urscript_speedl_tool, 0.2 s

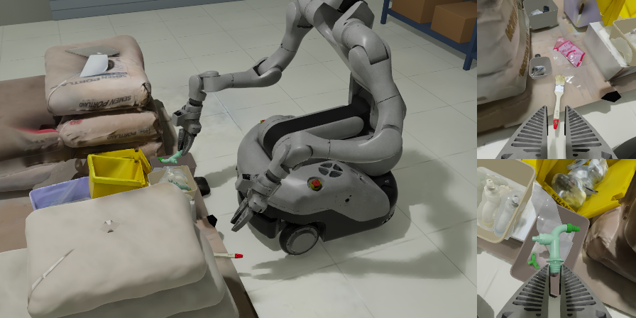R -251 1201 1814, -28 96 -9, -66 -12 74, 18. L -12 1187 1318, -53 85 -4, -8 0 100, 32. Camera 1320, 0 56 83, 100 0 0

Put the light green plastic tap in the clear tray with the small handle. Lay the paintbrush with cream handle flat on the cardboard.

speedl(in_tool([-0.008, 0.002, 0.031, 0.01, -0.08, 0.01]), a=5) # right
rq_move(255) # right
speedl(in_tool([0.000, 0.000, 0.000, 0.00, 0.00, 0.00]), a=5) # left
rq_move(183) # left
